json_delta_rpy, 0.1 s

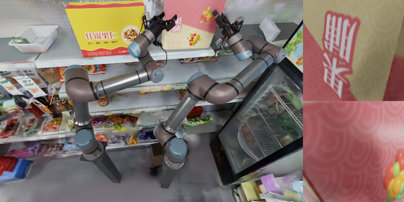R 598 -458 540, 60 59 55, -79 55 28, 88. L 539 -191 533, 73 -59 35, 65 76 -9, 88. Camera -369 -174 851, 64 6 -77, 10 -100 0

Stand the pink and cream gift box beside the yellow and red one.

{"right": {"position": {"x": 0.6, "y": 0.1, "z": -0.8}, "grip": 0.99}, "left": {"position": {"x": 0.6, "y": 0.3, "z": -0.9}}}
